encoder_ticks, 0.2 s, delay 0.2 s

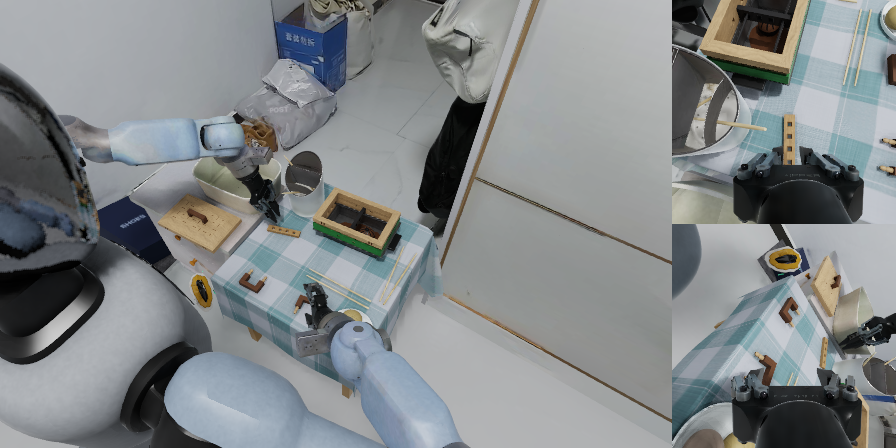R joints -14 18 -60 123 -22 -3 -10, 348 -70 100, 39 68 -62, 54 38 75, 74. L joints -10 -44 55 -80 -27 40 52, 542 165 70, 10 -32 -94, -96 -28 0, 23. Camera -26 -387 1001, 53 33 -78, 52 -86 0
1890,2247,1363,3444,1795,2017,1936,74,1939,1548,2669,1140,1737,2502,2634,23

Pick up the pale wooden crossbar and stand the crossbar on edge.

1890,2247,1364,3444,1795,2018,1936,75,1961,1522,2671,1171,1736,2486,2615,35
